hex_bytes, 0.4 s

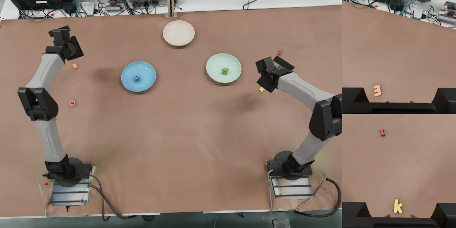R 465 940 519, 49 73 48, 71 -1 -70, 36. L -528 898 698, -23 68 70, 94 -4 34, 37. Camera 1023, -3 93 36, 100 3 0

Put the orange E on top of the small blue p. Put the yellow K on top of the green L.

79F80985B7FB7FC80C84A7706099AF9487E76E37E2
